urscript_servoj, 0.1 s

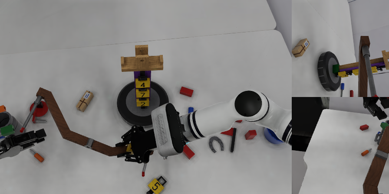R joints 34 92 -131 -74 110 47 -90, 302 5 132, 2 79 -61, 99 7 12, 20. L joints -3 -97 81 62 69 82 207, 331 190 198, 41 -85 -32, -8 -39 92, 29. Camera 93 -28 799, 46 -5 -89, -11 -99 0
servoj([0.5880, 1.6108, -2.2895, -1.2830, 1.9221, 0.8241, -1.5643]) # right
rq_move(177) # right
servoj([-0.0483, -1.6968, 1.4137, 1.0798, 1.2037, 1.4260, 3.6095]) # left
rq_move(139) # left

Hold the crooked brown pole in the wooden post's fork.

rq_move(228) # right
servoj([-0.0653, -1.7357, 1.4317, 1.0890, 1.2245, 1.3860, 3.6054]) # left
rq_move(142) # left
